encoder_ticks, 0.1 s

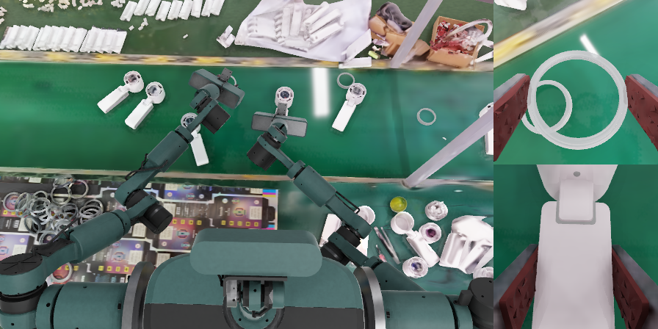R joints 146 -124 55 38 -21 -76 -122, 579 -77 53, 57 -9 -82, -14 -99 0, 36. L joints -132 -114 121 -48 18 52 -15, 696 93 67, 65 -20 -73, -44 -88 -16, 55. Camera -13 7 1197, 36 1 -93, 3 -100 0
3707,636,2668,2480,1813,1180,665,36,541,745,3421,1504,2248,2634,1882,55

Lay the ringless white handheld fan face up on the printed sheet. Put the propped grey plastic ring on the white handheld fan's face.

3673,643,2660,2532,1811,1172,627,20,557,752,3423,1445,2229,2678,1910,44
